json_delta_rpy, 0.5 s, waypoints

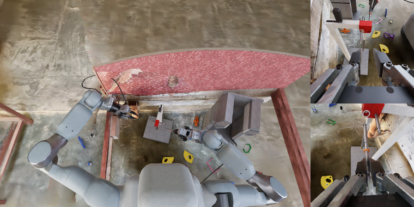R 371 -100 374, 36 61 -71, 93 -28 23, 8. L 442 142 465, -13 -76 -64, -98 18 0, 22. Camera 53 30 1549, 40 -1 -91, -1 -100 0

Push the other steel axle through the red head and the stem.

{"right": {"position": {"x": 2.0, "y": 3.4, "z": 14.0}, "rotation": {"roll": 0.2, "pitch": -1.5, "yaw": 0.9}, "grip": 0.00}, "left": {"position": {"x": 0.0, "y": 0.1, "z": 0.0}, "rotation": {"roll": -0.1, "pitch": 0.0, "yaw": 0.0}}}
